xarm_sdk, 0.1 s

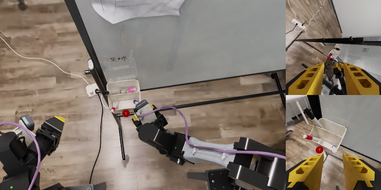R 269 2 1008, 78 33 -54, 45 -89 11, 40. L 234 268 1109, 73 -44 -53, 37 -40 84, 40. Camera 61 23 1914, 29 -3 -96, -11 -99 0
right.set_servo_cartesian([268.8, 1.5, 1007.7, 168.7, -56.6, 36.4])
right.set_gripper_position(365)
left.set_servo_cartesian([234.1, 267.9, 1108.7, 122.1, -7.2, 54.4])
left.set_gripper_position(364)

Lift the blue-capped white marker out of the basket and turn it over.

right.set_servo_cartesian([270.1, 3.5, 1011.8, 171.2, -58.3, 34.8])
right.set_gripper_position(363)
left.set_servo_cartesian([233.9, 267.9, 1108.4, 122.1, -7.2, 54.4])
left.set_gripper_position(368)
